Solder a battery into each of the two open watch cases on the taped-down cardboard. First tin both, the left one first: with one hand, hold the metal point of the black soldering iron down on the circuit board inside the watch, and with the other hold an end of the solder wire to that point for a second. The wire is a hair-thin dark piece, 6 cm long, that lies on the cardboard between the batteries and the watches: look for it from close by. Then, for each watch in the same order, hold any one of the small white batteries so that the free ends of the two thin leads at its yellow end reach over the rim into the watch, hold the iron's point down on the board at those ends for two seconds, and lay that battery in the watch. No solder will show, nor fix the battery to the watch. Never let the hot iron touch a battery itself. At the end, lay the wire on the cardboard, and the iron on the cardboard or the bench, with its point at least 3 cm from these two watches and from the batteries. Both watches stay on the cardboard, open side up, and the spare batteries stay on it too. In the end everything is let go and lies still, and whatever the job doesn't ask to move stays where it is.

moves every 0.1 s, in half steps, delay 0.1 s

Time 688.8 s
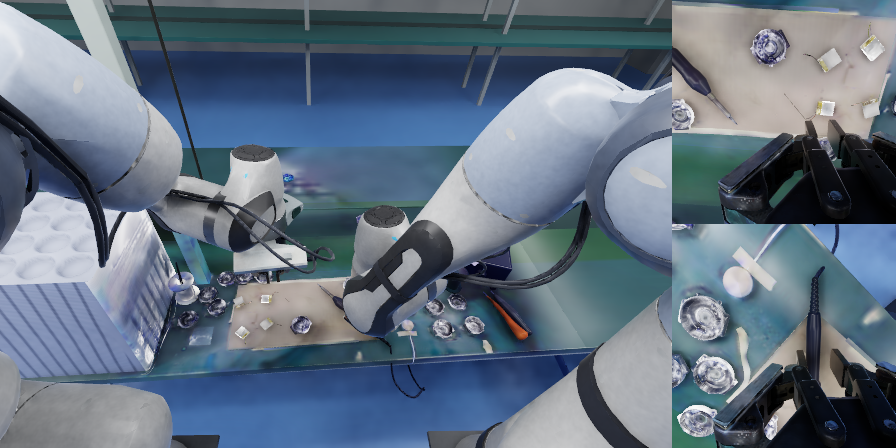C545 R527679348501600498433499425032e566522294 L471660364499600501402499481019e438519280

R514514494
R514514494
R513510496
R514508497
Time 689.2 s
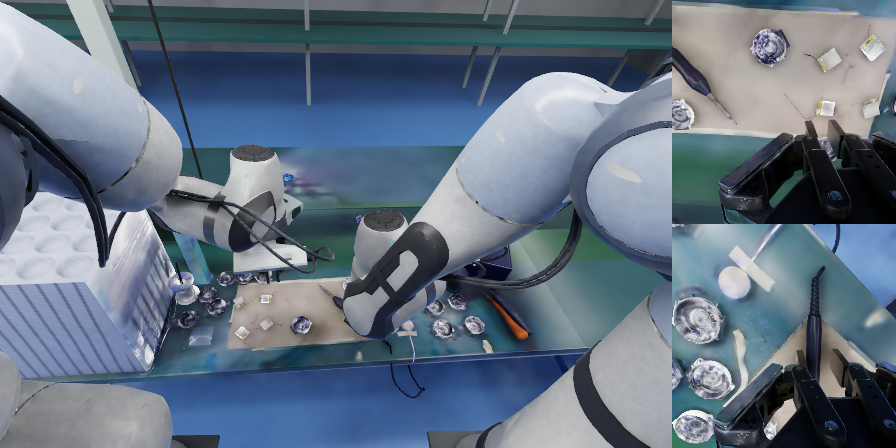C545 R527681348501600498433499425032e565522296 L471660364499600501402499481019e438519280

R514504497
R514502497
R514500497
R514500497
